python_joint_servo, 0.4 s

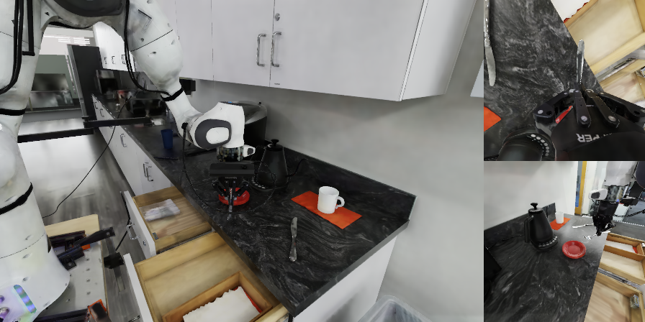R joints 12 22 -6 -129 4 152 -54, 537 53 280, 0 -1 -100, -84 55 -1, 7. Camera 176 -563 725, 51 78 -37, 84 -54 2
arm.servo_j([0.215, 0.378, -0.107, -2.258, 0.072, 2.655, -0.940])
arm.gripper.move(0.007)

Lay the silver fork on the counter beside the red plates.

arm.servo_j([0.326, 0.448, -0.123, -2.132, 0.112, 2.589, -0.606])
arm.gripper.move(0.000)
